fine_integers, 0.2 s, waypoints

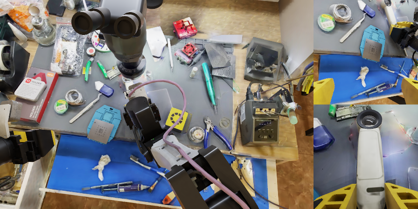R 421 72 16, 70 37 -61, 47 -88 0, 29. L 247 269 176, 56 -35 -75, 1 -90 44, 75. Camera 128 -30 761, 37 5 -93, 12 -99 0
42149,7172,1649,-25605,-6385,-12695,2856,24727,26913,17571,25891,1988,7935,7481

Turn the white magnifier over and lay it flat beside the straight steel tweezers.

41945,7122,2289,-25407,-6341,-12998,1764,24740,26892,17595,25897,1989,7931,7434
